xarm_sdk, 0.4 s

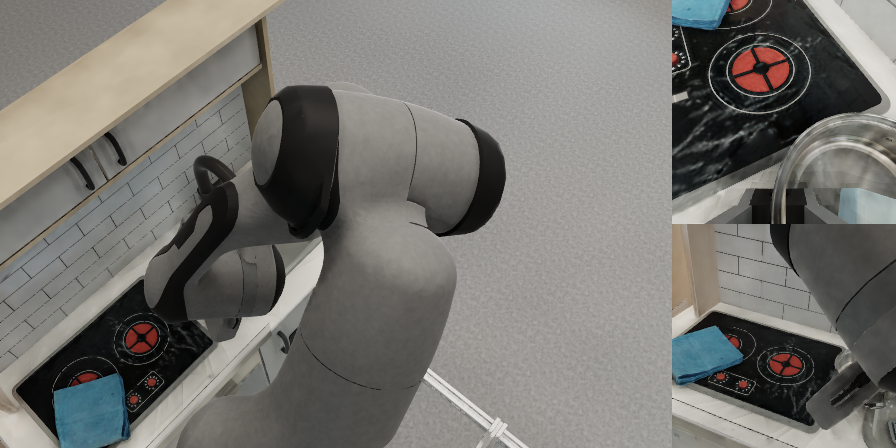R 377 -137 90, 22 35 -91, 90 -42 6, 7. Camera -82 38 1052, 34 -39 -86, -76 -65 0
arm.set_servo_cartesian([376.9, -137.4, 89.9, 176.5, -24.1, 66.4])
arm.set_gripper_position(74)

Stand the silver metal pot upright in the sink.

arm.set_servo_cartesian([375.0, -137.9, 95.8, 177.0, -23.9, 66.1])
arm.set_gripper_position(0)
